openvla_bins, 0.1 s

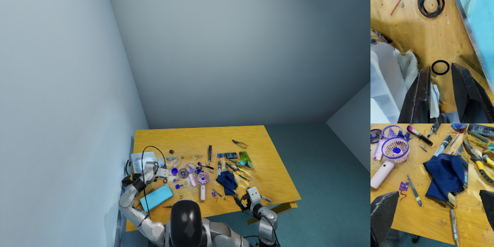R 294 368 768, -31 -16 94, 93 -26 26, 82. L -188 346 920, 0 65 76, 1 76 -65, 18. Camera 990, -1 -65 -76

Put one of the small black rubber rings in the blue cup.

128 128 128 128 128 128 255 138 124 133 126 129 129 34
